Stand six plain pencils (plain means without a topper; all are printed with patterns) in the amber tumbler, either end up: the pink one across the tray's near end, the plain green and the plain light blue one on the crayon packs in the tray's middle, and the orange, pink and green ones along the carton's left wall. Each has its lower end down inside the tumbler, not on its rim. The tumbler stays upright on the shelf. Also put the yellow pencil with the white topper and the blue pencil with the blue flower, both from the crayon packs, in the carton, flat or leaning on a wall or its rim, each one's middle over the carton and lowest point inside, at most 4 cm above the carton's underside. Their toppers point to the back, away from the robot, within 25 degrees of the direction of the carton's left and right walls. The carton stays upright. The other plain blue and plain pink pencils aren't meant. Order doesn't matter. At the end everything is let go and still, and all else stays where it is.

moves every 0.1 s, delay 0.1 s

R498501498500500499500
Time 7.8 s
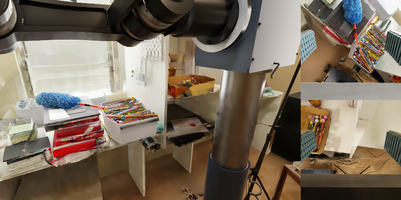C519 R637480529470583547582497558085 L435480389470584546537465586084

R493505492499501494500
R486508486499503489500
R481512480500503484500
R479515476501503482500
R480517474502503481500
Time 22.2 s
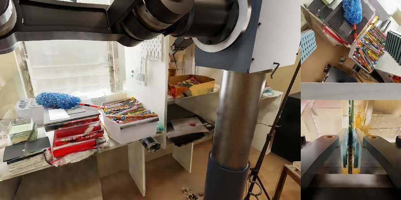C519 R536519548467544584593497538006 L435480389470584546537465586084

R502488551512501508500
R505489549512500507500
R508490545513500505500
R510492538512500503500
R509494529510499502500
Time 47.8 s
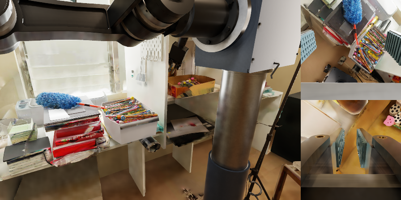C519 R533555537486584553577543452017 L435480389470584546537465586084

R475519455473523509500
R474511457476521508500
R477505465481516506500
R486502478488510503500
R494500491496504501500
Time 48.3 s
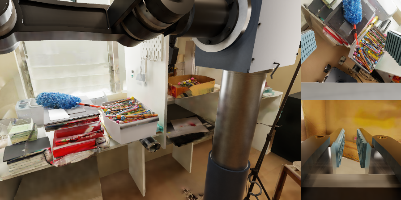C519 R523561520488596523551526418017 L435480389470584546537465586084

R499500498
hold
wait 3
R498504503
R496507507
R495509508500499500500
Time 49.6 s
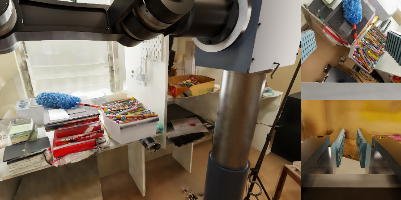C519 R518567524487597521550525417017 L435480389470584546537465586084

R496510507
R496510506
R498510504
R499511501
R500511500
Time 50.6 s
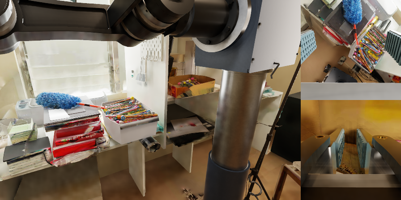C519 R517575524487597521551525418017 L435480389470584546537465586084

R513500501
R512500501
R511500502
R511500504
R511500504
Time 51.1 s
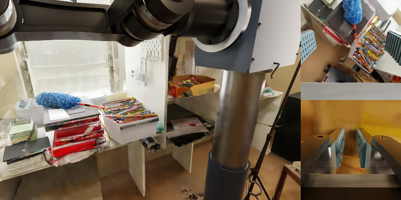C519 R524575525486597521551525418017 L435480389470584546537465586084

R511500504
R510500504
R510500504
R506495503
R501490503
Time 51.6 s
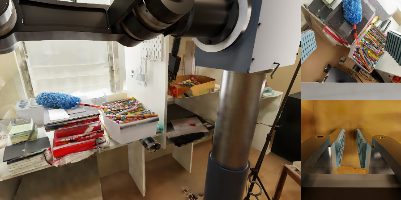C519 R529575527487597521551525417017 L435480389470584546537465586084

R498487503
R498487503
R499493502503481496500
R499498501505463493500
R500500500505459492500
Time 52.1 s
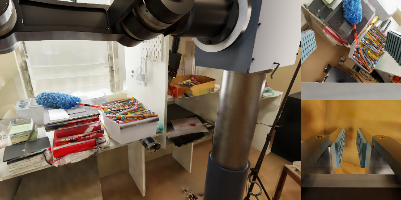C519 R528570528487597521573524436017 L435480389470584546537465586084

R500500500505459491500
R500500500505459491500
R500500500505460492500
R500500500505460492500
R500500500506459491500
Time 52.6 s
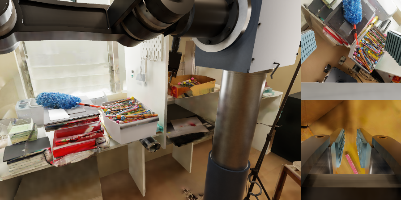C519 R528570528487597521599511511017 L435480389470584546537465586084

R502499494502477494500
R503498489498496497500
R502499493
R502499493498500499500
R502499492
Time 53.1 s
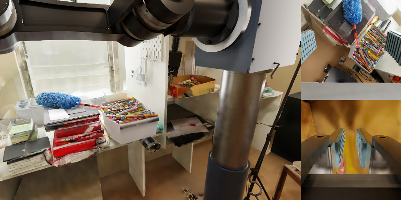C519 R529570525489598518595505530017 L435480389470584546537465586084

R502499492498500498500
R502499493
R502498493499500499500
R502498494498500499500
R502499494
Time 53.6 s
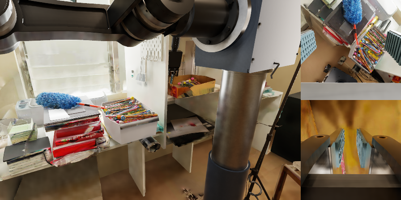C519 R530569521491598515595504530017 L435480389470584546537465586084

R502499494499500498500
R501499495
R500500495499500499500
R501500496
R502499496
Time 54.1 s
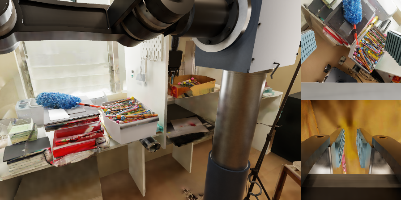C519 R531569519494599513595502530017 L435480389470584546537465586084

R501499497499500499500
R501500498
R501500497
R501500497
R500499498499500499500
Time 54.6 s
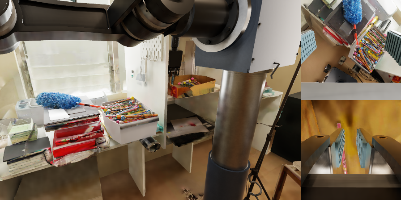C519 R531569517494599512595502530017 L435480389470584546537465586084

R500499498
R501499497
R501500497
R501500498499500500500
R501500498
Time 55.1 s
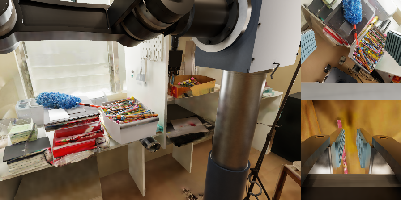C519 R532568516495599511595501530017 L435480389470584546537465586084

R501500498
R500500497499500499500
R500499497
hold
hold
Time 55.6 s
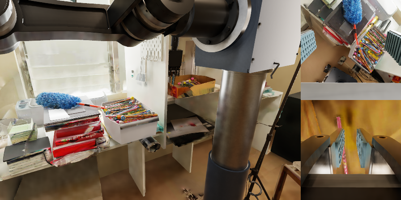C519 R532568515496599510596501529017 L435480389470584546537465586084

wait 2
R496504501499497501500
R492508501497493501500
R491509501496492502500
R490509500497493502500
R494511500498497501500
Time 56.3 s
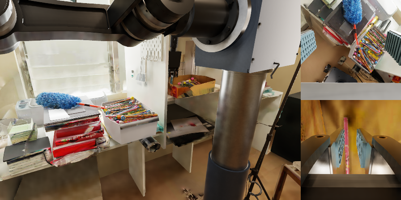C519 R529571515493600505592504540017 L435480389470584546537465586084

R498513499
R500510500
R500507500
R500506500
R500506500
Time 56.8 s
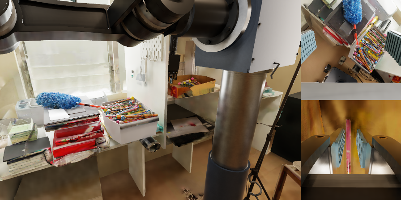C519 R528575516493600504592505539017 L435480389470584546537465586084

R500503500500500500495
R500501500500500500495
R500500500500500500495
R499500500500500500495
R499500500501500500495
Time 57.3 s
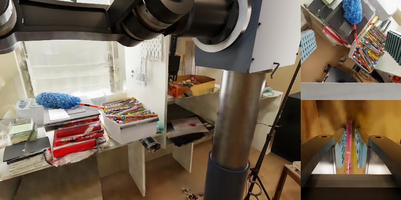C519 R528576516493600505592504540011 L435480389470584546537465586084

R499500500500500500495
R500500501500500500495
R500500500500500500495
R500501500500500500495
R500500500500500500507
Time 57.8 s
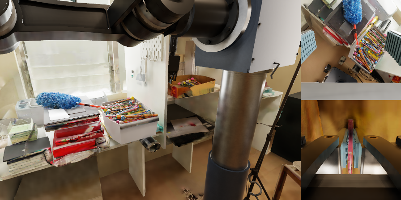C519 R528576515493600505592504540006 L435480389470584546537465586084

hold
R499496503
R497492507
R497490506
R498488503
R499487502
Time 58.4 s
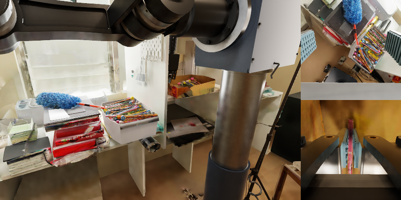C519 R527574517493600505592505540006 L435480389470584546537465586084

R499487503
R499487503
R498487503
R499492501
R500497500
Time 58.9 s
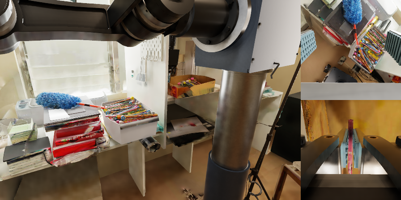C519 R527567519493600505592504540006 L435480389470584546537465586084

R500500500
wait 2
R501499501502498500500
R503497504506495499500
R505494507512491498500
R505489509518487497500
